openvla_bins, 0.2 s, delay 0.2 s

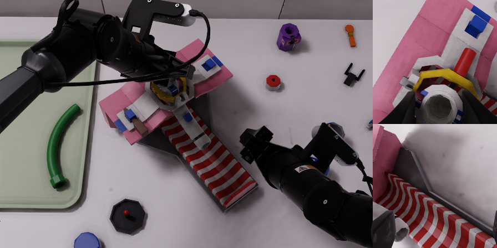R 128 45 809, -27 -29 92, 73 56 39, 74. L -41 -88 814, 36 11 93, 90 23 -38, 34. Camera 864, -1 -43 -90

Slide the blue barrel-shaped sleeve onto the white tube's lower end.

151 138 132 131 154 112 192 128 128 128 128 128 128 60
